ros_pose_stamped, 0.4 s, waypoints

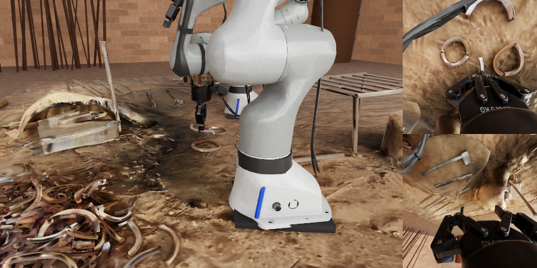R 354 -431 406, 50 1 -86, -2 100 0, 88. L 163 -53 35, 0 0 -100, 10 99 0, 8. Camera 98 936 383, 6 -94 -35, -100 -6 0
right_pose: {position: {x: 0.3539, y: -0.4313, z: 0.4062}, orientation: {x: -0.012, y: 0.965, z: 0.001, w: 0.262}}
right_gripper: {position: 0.0876}
left_pose: {position: {x: 0.1631, y: -0.0534, z: 0.0352}, orientation: {x: 0.050, y: 0.999, z: 0.001, w: 0.001}}
left_gripper: {position: 0.0082}

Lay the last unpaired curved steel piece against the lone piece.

left_pose: {position: {x: 0.1073, y: -0.0242, z: 0.0543}, orientation: {x: 0.366, y: 0.931, z: 0.005, w: 0.014}}
left_gripper: {position: 0.0000}
